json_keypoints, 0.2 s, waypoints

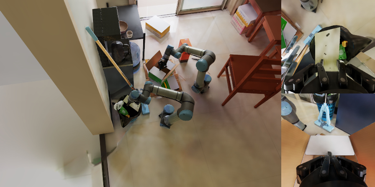R 452 13 189, -16 59 -79, 98 20 -4, 0. L 288 615 366, 28 3 -96, -32 95 -6, 50. Camera -453 1099 2271, 35 -30 -89, -64 -76 0
{"right": {"points": [471.1, -57.6, 284.2, 442.6, 11.3, 189.6, 462.2, 15.3, 188.8]}, "left": {"points": [254.2, 610.9, 481.1, 276.8, 647.6, 363.8, 299.1, 581.7, 368.2]}}

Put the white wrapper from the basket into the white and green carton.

{"right": {"points": [468.7, -36.3, 325.8, 440.3, 32.8, 231.3, 459.9, 36.8, 230.5]}, "left": {"points": [212.6, 567.2, 499.6, 229.0, 589.2, 381.8, 244.4, 563.3, 383.0]}}
